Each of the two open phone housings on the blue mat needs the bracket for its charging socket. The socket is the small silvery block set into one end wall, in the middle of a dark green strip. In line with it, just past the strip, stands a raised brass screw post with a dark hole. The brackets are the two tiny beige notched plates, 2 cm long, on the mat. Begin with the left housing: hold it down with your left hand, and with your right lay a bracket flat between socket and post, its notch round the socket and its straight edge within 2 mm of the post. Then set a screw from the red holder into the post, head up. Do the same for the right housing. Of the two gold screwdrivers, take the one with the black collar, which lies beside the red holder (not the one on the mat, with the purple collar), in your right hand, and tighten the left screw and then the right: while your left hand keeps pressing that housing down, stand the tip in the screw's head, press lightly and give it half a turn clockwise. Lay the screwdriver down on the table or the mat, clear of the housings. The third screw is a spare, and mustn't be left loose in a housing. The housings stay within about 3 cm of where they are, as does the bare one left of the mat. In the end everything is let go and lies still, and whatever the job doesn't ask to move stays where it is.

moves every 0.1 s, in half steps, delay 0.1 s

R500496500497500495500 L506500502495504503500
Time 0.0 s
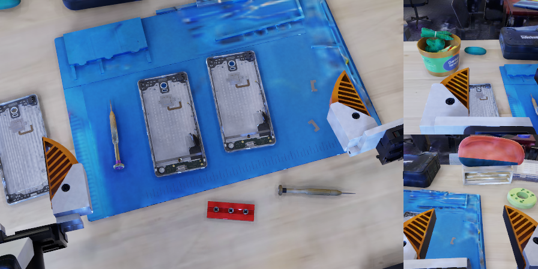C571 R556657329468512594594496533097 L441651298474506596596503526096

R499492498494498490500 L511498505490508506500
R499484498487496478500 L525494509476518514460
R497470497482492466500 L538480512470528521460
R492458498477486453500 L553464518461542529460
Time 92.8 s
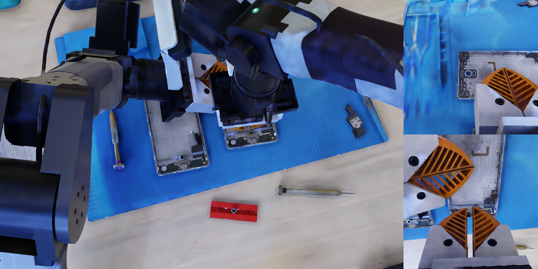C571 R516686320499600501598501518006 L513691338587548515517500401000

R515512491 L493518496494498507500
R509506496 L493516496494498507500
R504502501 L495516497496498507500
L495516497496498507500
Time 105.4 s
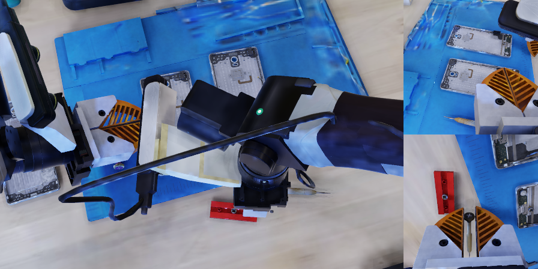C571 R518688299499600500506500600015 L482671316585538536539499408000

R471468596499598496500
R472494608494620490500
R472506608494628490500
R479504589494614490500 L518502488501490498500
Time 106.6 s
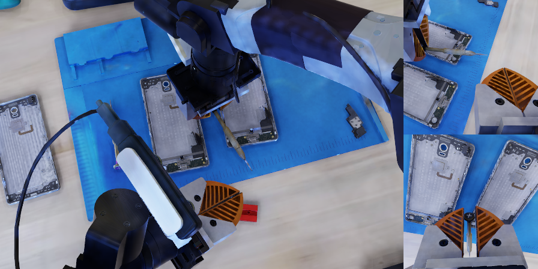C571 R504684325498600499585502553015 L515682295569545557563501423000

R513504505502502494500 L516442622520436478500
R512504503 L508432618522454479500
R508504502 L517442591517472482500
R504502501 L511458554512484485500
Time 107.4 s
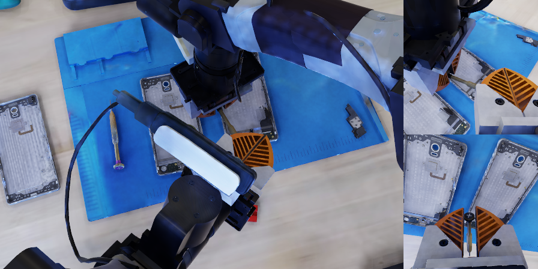C571 R506684326501600500586499552015 L519678312555537575580502441000

R500478500 L500478515506494491500
R498460501 L500476515506494491500
R495442505 L500476515506494491500
R496430501 L499480512506494491500
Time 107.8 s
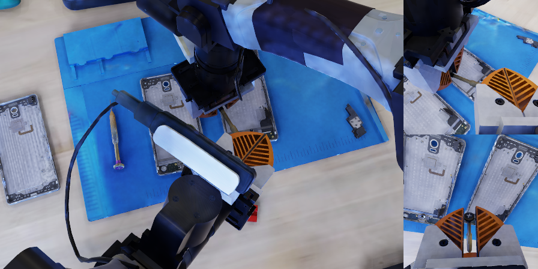C571 R506681326502600499586499552015 L519677313555536576581501441000

R503426495 L498486508505496495500
R511422480 L497496503
R516414469 L496510499
R524408455 L495518497495498505500
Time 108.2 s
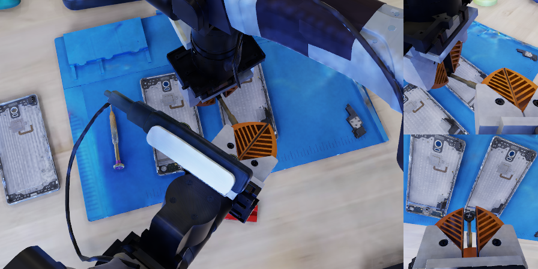C571 R506674326503600500586498551015 L520673314555530578582500442000

R531402446 L495518495495498505500
R536406433 L495518495495498505500
R540416426 L495518495495498505500
R543438424 L495518495495500505500
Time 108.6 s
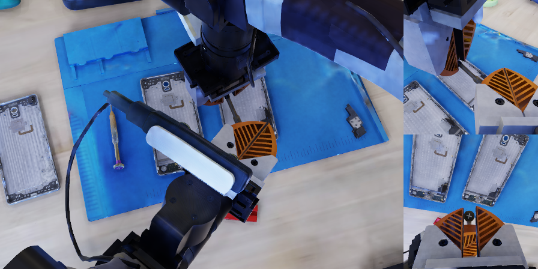C571 R509663321500600502586499551015 L520673315554530579582500443000

R542456426494498498500 L498516493495500505500
R537470437492500498500 L499510496
R531478446492500498500
R523482460494500498500 L500494500
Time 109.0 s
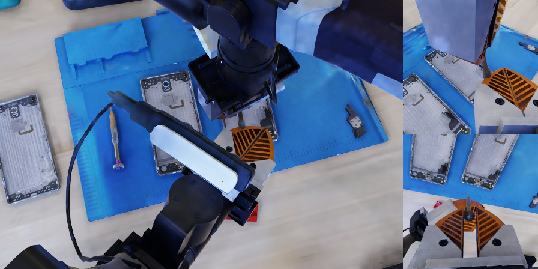C571 R513659315501600502586498551015 L519676314553535577582501443000

R517484465494498500500 L499490502
R514484469494498500500 L499490502
R514484469494498500500 L499490502
R514484469494498500500 L499490502
R514484471494498500500 L499490502
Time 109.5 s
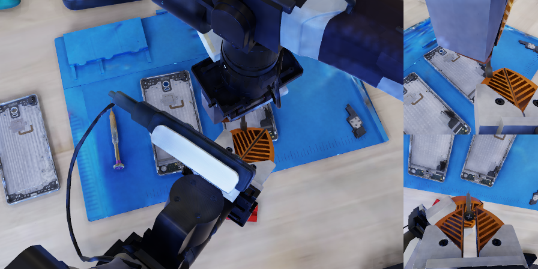C571 R513659314501600502586498551015 L519676313553535577582501443000

R513484473494498500500 L499490502
R512490476494498498500 L499494502
R509496480494498498500 L493496488
R503502488 L488496474
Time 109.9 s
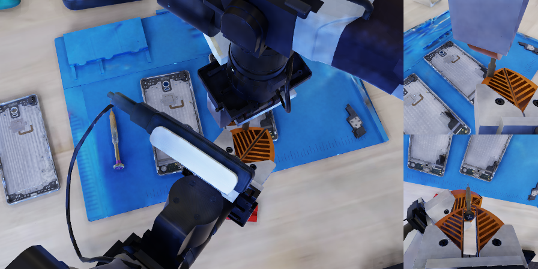C571 R515657312501600502586498551015 L519676313554534577582501443000

R499504496 L481492454
R494502507 L482484442
R490502514 L487482447503502495500
R487500519507500504500 L493490455
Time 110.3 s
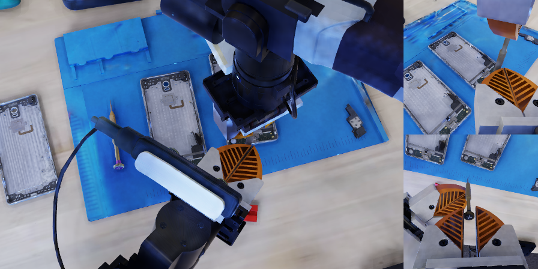C571 R517657308503600496586499552015 L514675305552533579583502444000

R486500521507500504500 L499498473
R487500519507500504500 L505502483
R487500517507500504500 L507504489
R492500516506500502500 L508504492
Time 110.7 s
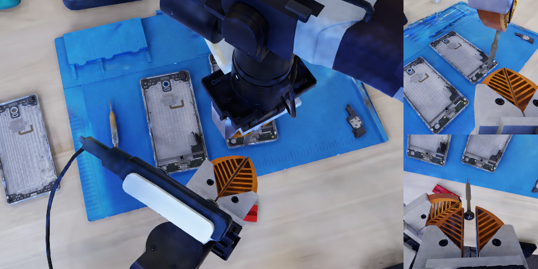C571 R516657309502600497586500552015 L513674303551532580584501445000

R495500513 L511504490498506499500
R498500508 L511504490498506499500
R498500506 L510504492
L508502494
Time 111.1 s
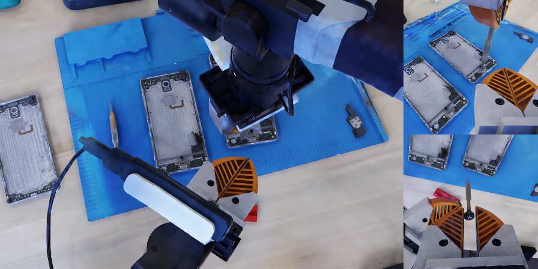C571 R515657311501600500586499552015 L513675303552532579583501445000

L505502495
L505502495
L503502497
hold
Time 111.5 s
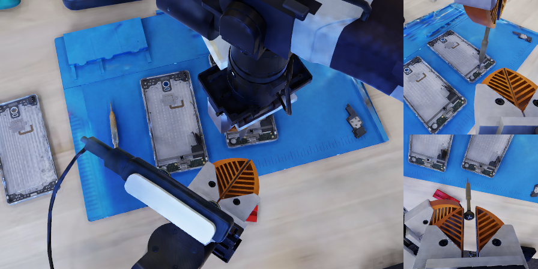C571 R515657311501600500586499552015 L514675302553532579583501444000

hold
hold
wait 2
L486500513498506501500
L473502524495514503500
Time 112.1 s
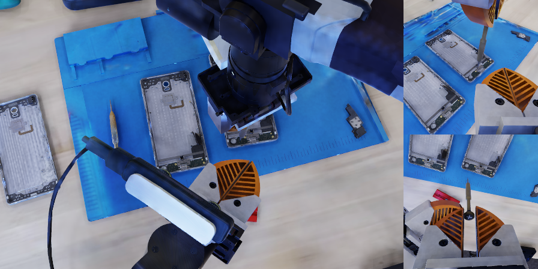C571 R515657311501600500586499552015 L514675302554533578582500443000

R499500498499496502500 L446502548492528508500
R494500498499492502500 L437500560491546512500
R484500498501472502500 L437496568488566515500
R474500497501456504500 L444500562487584517500
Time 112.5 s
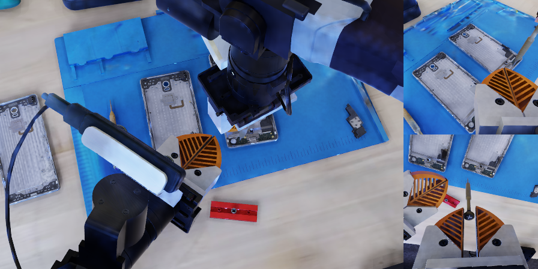C571 R515657311501600500585499553015 L500676314554538575581499441000

R460500496505430505500 L454516540483588518500
R450502493504410507500 L459528516479586515500
R446502494506390508500 L482540483481570508500
R442502499508378508500 L497548466485552502500
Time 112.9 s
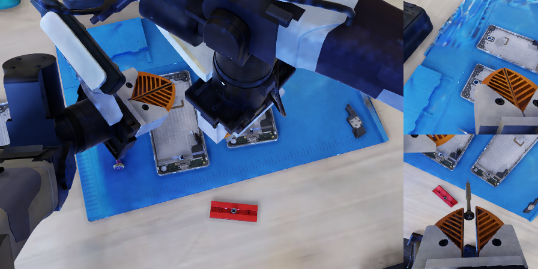C571 R509657310499600501559500581015 L485676332570550551557504418000

R444502502511366507500 L513556450486536496500
R446500502511358505500 L515554460491524496500
R455500505512352503500 L509544480497514495500
R465500507512350501500 L505540489502510494500
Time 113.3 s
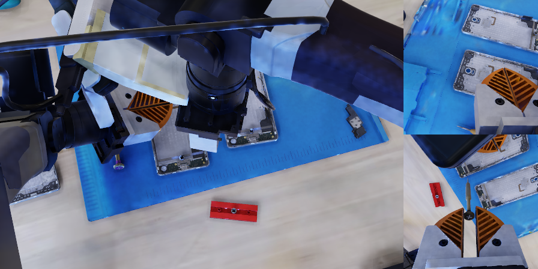C571 R502657310496600503499497600015 L487686326575554538546498411000

R478500507511354499500 L504534491503506495500
R482500506509358498500 L503532490503506495500
R482500504509368498500 L502524492503504495500
R483502502507378498500 L501520496503504495500
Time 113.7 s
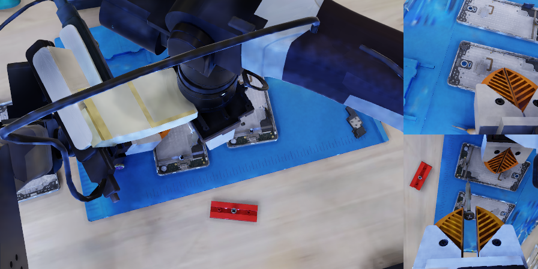C571 R500657312495600504443494582015 L487691326576553537545498410000

R486502498505398497500 L500520492
R486502496504414499500 L499522489
R489504493502440499500 L499522487
R490506491500460500500 L497522487
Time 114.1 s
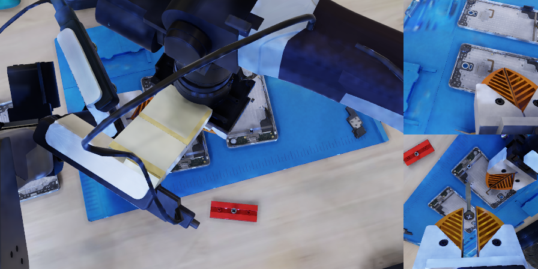C571 R499657313494600505411492544015 L487691326578550538543501410000

R491508487500476500500 L497522487494502500500
R491510485498486499500 L497522487494502500500
R491512485498490499500 L497522487494502500500
R495512486498494499500 L497520487492500500500
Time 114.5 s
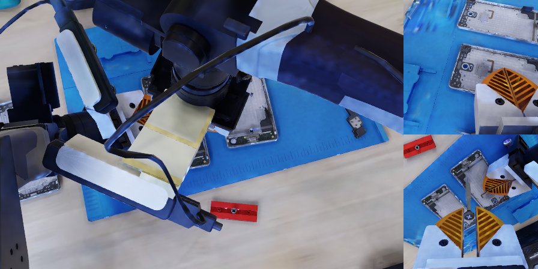C571 R498657312493600505407492536015 L487691326579549538542502409000

R497512489 L497520487491498502500
R501512488 L497520487489498503500
R503512488496496499500 L497520487489498503500
R503512488494496498500 L497520489491498504500
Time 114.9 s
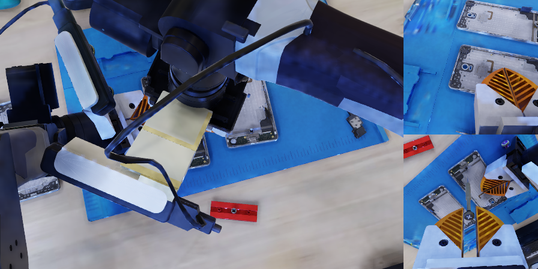C571 R497657313492600506407491536015 L487691326579548538542502409000

R504512486495496497500 L497518489491498504500
R504510486494496498500 L497520489491498504500
R503508488 L497520489491498504500
R501506490 L497518489491498504500
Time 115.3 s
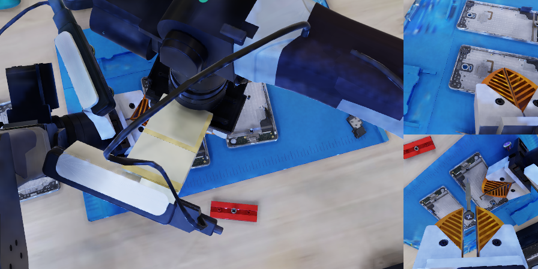C571 R498659312494600505406493535015 L487691326579548538542503409000

R497498495 L497520489491498504500
R497498497 L497518489491498504500
L497518489489498503500
L497520489489498503500
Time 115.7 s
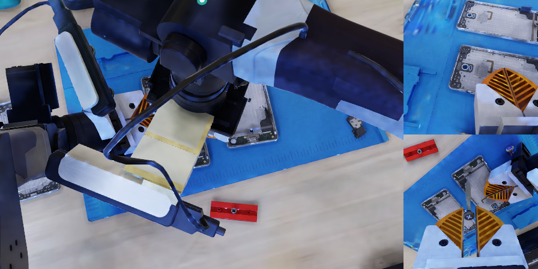C571 R497659311494600504406493534015 L487691326579548538542503409000

L497520489489498503500
L497520489489498503500
R499500504 L497520489489496503500
R498502506 L497520489489496503500
R496506507502502501500 L497518489489496503500
R496512509 L497520489489496503500
R496514509 L497520489489496503500
R500520508 L497520489489496503500
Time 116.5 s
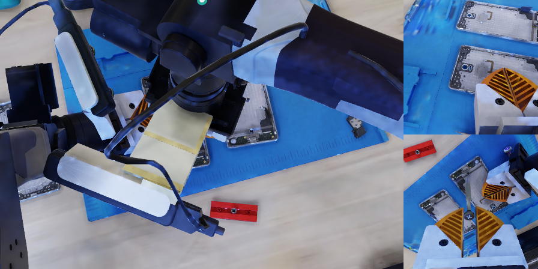C571 R496659311492600504406491534015 L487691326579548538542503409000

R502522509 L497520489489496503500
R502522507 L497520489489496503500
R500516506 L497520489489496503500
R503514505 L497520489489496503500
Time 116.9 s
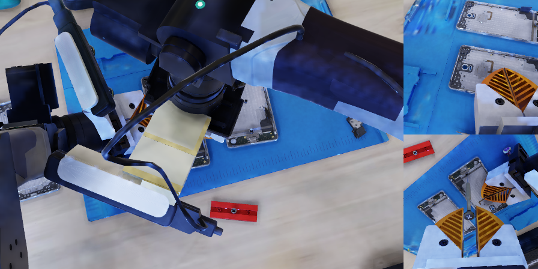C571 R496660312492600504406491534015 L487691326579548538542503409000

R503512505 L497520489489496503500
R505512503 L497520489489496503500
R505510503 L497520489489496503500
R503510503 L497520489489496503500
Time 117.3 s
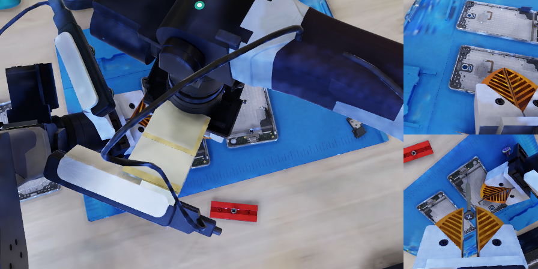C571 R496661312492600504406491534015 L487691326579548538542503409000

R503508503 L497520489489496503500
R503504503 L497520487489496503500
R503500503 L497520489489496503500
R501498504 L497520487489496503500
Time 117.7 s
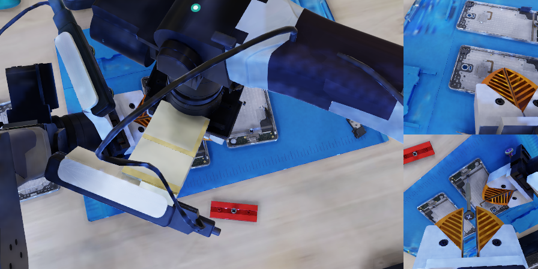C571 R496662311493600503406492534015 L487691326579548538542503409000

R501498504 L497520487489496503500
R501498502 L497520487487496503500
L497520487489496503500
L497520489489496503500
L497520489489496503500
R499498502 L497520489489496503500
R497498503 L497520487489496503500
R497500503 L497520487489496503500
R495502505 L497520487487496503500
R495504505 L497520487487496503500
R495506505 L497520489489496503500
R495506503 L497520489489496503500
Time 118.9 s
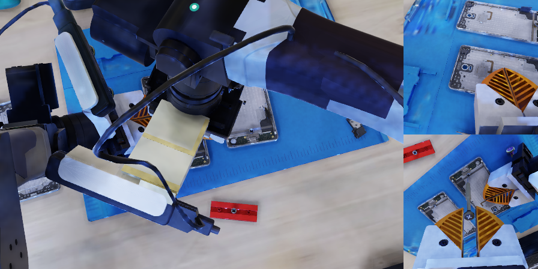C571 R496663312494600504406493534015 L487691326579548538542503409000

R495508503 L497520489489496503500
R498510501 L497520489489496503500
R500512500 L497520489489496503500
R500512500 L497520489489496503500
